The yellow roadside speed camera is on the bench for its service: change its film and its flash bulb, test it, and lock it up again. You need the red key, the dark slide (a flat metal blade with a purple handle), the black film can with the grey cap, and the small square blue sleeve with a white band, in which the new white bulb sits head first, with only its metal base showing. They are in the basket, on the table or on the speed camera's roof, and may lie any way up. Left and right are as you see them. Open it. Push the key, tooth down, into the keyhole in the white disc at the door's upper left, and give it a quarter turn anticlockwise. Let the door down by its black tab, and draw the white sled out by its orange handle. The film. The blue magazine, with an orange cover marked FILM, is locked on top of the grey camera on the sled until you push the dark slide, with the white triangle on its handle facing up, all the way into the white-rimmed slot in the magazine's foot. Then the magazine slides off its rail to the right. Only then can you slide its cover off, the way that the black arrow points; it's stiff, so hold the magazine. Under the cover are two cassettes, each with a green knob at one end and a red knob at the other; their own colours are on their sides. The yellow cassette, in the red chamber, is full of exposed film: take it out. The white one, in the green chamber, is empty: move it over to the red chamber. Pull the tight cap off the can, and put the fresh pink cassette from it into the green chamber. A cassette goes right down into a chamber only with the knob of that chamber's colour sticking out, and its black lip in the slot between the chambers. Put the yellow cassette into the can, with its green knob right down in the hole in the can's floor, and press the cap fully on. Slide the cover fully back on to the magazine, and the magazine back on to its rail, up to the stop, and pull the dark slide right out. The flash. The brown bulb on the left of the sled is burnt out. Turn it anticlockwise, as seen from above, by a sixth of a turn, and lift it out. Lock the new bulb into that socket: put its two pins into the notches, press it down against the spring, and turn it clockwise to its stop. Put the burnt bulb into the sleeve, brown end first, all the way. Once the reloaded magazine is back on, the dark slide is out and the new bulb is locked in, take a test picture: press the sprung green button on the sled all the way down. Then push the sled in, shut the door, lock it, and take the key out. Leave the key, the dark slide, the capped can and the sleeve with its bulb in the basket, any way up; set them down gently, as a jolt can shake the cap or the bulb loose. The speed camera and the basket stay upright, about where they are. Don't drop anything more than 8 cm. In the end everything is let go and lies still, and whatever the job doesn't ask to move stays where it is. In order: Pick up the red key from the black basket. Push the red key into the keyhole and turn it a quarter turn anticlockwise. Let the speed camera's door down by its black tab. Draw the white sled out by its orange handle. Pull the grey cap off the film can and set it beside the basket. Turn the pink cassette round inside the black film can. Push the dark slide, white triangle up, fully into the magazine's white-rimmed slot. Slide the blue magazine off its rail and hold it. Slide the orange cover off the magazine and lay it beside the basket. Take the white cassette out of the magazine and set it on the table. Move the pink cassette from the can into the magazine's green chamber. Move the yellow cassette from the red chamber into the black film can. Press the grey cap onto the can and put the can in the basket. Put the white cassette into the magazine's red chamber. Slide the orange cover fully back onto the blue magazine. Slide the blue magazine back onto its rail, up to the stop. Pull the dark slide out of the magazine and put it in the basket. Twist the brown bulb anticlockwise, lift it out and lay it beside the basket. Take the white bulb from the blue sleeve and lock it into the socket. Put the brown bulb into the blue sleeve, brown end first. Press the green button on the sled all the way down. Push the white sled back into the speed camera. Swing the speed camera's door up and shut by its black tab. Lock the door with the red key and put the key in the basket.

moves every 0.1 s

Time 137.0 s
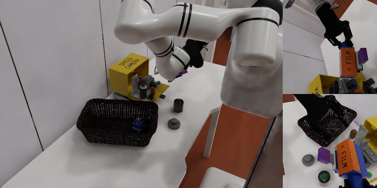C535 R545637499443576471445490583028e600522535 L526629476502557582536576446056e497541387

R491507524509493509490 L497502509498486493489
R490510531511493510490 L500503511497484491492
R492511531510493509490 L500503510497483491500
R490511532510493509490 L501503508497484491500
